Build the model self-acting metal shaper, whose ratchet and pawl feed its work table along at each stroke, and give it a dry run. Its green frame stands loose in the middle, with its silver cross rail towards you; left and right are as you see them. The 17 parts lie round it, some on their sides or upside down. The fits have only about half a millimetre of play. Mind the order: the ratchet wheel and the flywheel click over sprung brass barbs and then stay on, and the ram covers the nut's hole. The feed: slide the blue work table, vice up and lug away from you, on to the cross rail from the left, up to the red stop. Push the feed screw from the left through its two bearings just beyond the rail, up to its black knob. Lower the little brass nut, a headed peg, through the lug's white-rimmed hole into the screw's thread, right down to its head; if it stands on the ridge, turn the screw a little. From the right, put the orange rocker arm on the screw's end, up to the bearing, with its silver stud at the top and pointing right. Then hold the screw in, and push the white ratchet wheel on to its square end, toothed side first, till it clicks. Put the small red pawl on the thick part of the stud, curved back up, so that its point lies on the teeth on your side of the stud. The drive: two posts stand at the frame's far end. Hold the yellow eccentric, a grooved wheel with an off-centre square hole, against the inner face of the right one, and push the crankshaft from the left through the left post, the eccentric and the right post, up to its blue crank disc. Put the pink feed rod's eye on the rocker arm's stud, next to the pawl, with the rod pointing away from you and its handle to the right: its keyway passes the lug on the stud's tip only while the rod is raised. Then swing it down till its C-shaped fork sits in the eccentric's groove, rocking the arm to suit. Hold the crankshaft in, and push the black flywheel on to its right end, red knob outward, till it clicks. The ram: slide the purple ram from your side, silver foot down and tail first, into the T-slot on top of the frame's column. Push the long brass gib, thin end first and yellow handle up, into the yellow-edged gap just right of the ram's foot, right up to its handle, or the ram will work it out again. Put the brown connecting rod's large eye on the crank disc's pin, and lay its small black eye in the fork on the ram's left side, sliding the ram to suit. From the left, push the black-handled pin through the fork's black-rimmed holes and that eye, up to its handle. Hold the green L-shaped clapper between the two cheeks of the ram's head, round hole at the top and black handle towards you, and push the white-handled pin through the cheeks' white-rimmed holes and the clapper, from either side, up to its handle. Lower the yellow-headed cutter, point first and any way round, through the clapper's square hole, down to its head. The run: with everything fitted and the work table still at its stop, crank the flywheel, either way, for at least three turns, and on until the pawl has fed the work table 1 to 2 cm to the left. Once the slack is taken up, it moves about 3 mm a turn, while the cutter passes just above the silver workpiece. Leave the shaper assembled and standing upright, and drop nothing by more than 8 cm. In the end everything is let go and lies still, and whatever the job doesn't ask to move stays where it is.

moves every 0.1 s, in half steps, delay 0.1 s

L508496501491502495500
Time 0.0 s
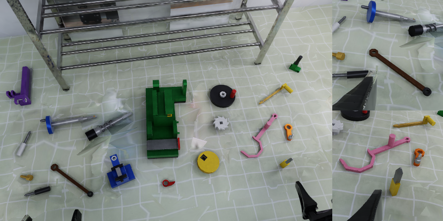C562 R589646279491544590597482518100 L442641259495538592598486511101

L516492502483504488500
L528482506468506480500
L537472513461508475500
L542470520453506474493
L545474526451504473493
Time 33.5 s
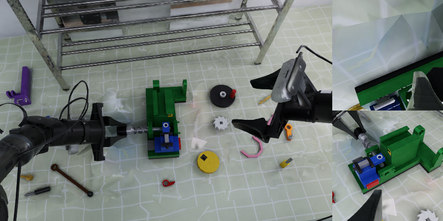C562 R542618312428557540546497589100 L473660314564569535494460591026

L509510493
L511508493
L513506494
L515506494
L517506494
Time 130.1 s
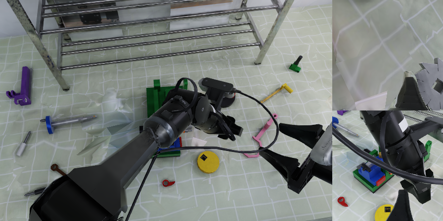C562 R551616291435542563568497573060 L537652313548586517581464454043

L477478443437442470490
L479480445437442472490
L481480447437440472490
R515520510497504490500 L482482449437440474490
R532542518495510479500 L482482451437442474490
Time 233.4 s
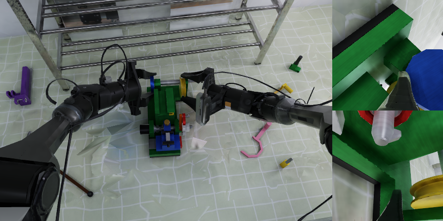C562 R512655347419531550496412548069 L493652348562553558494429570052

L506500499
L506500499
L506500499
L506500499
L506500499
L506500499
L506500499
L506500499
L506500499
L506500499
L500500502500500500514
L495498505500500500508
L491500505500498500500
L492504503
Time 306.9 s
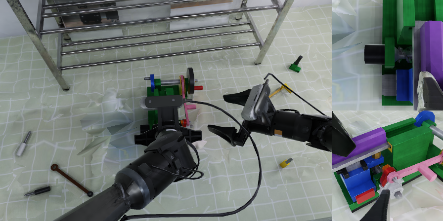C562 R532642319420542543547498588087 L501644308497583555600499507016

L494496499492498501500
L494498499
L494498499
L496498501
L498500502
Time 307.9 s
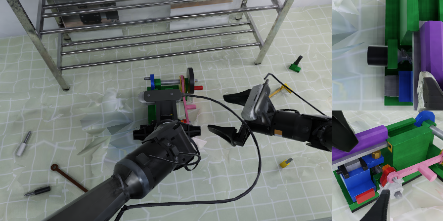C562 R532642319420542543547498588087 L500643309496586552600500507016

L499500510
L499500510
L498498512
L499500508
hold
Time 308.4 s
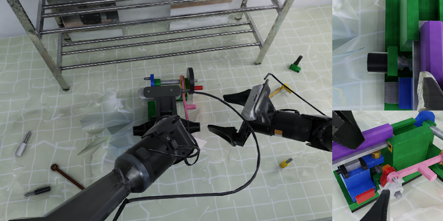C562 R532642319420542543547498588087 L500643312496586552600500507016

hold
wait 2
L500500500500500498508
hold
L499500504
L499500508
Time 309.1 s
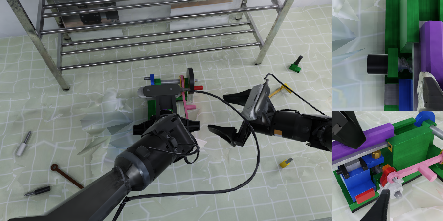C562 R532642319420542543547498588087 L500643312497586551600500507016

L498500512
L498502516
L498502518
L497500520
L498502516
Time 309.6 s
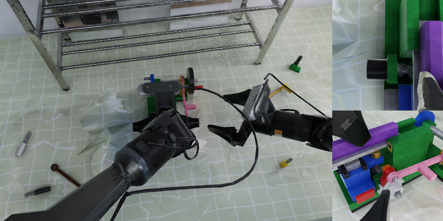C562 R532642319420542543547498588087 L500643314497586551600499507016

L498502516
L498500518
L497500520
L497502520
L498502518
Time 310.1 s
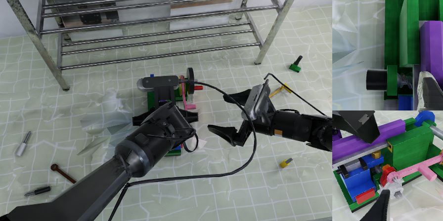C562 R532642319420542543547498588087 L499643318497586552600499507016

L498502518
L498502518
L498502518
L498502518
L498502518
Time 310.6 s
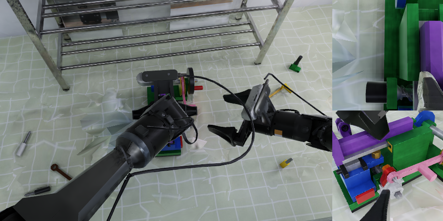C562 R532642319420542543547498588087 L499643322498586552600498507016

L498502518
L498502516
L498502516
L498502516
L498502518
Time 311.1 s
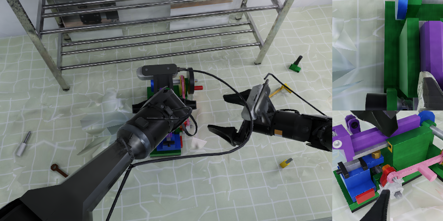C562 R532642319420542543547498588087 L499643325498586552600498507016

L498500518
L498500516
L498500516
L500500514
L500498514
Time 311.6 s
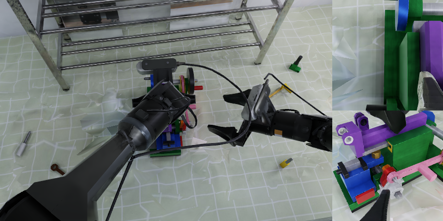C562 R532642319420542543547498588087 L499643329497586551600499507016

L499498510
L499500508
L501498506
L501498504
hold
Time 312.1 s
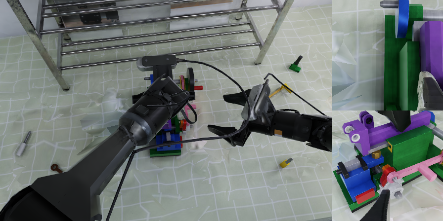C562 R532642319420542543547498588087 L498643331497586551600499507016

hold
hold
hold
L500498500500500500514
L500498500500500500509
hold
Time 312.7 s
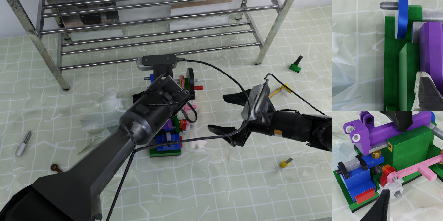C562 R532642319420542543547498588087 L499643331497586551600499507024

hold
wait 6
R515500524507510495500 L501494494
R530498546513518492500 L501486490
R562496585520534484489 L502472482
R590492613525546479489 L501460476
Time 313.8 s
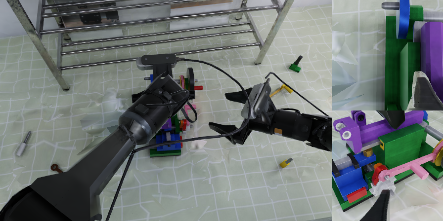C562 R535642322424543548551493586085 L498642331497586551600499508026

R615496622524554473481 L502452472
R628502616520556470485 L502450472504502501500
R640510601512556467479 L482458500516506502508
R648516590506554467486 L462466525528510506508
R654524571498554466480 L439464551545520510515
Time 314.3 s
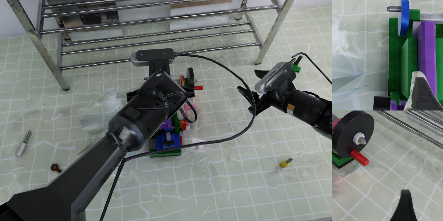C562 R558641344455545577573469561053 L496633327497584554600499507030

R658530557490552466485 L423456563559530512512
R663540535480552467490 L434456542561546510513
R663546519474550468500 L456460516558556508508
R658558492459544474500 L488482468544568504513
R653566474448540483500 L511502431532578502510
